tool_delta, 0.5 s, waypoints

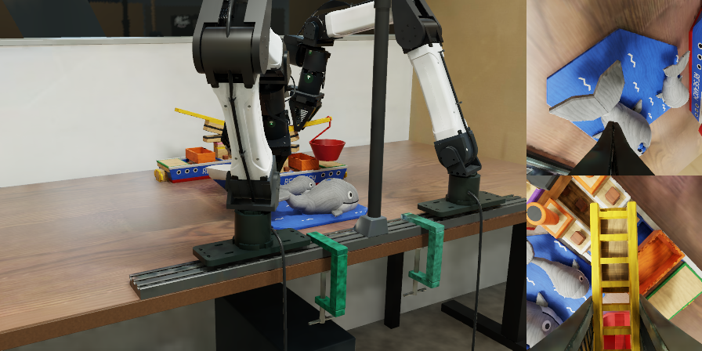R 93 215 1384, -20 98 7, 33 1 94, 32. L 25 258 1102, 8 91 41, 0 -41 91, 0. Camera 379, 0 24 97, 100 0 0

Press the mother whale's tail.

R502487498492501532497 L500500500500500501500
